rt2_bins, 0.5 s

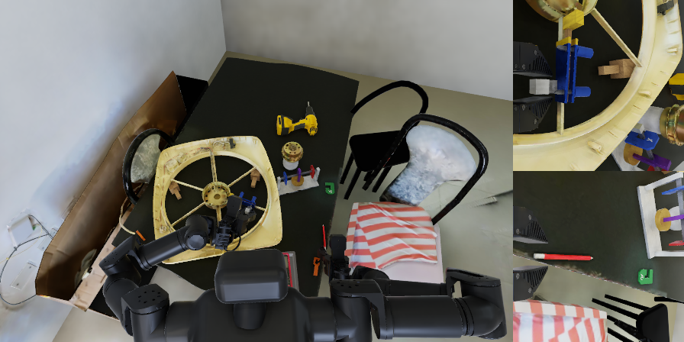R 286 -295 61, 65 -4 -76, -6 -100 0, 29. L 464 12 69, 66 -27 -70, -38 -93 1, 27. Camera -105 -22 1185, 57 -1 -82, -4 -100 -2

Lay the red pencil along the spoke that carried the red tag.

0 126 125 122 128 129 124 184 128 128 128 128 128 128 191
